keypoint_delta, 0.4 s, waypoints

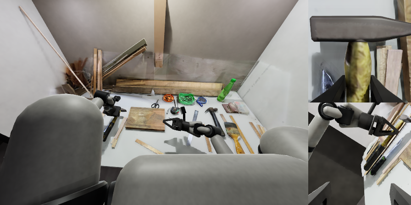R 61 512 341, -97 -7 22, 5 85 53, 58. L -272 603 457, 7 97 25, 98 -2 -20, 25. Base. Camera 672, 0 72 70, 100 0 0

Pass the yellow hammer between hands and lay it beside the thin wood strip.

R503502502504484500497494501 L499500499474500506523499496 B500500500
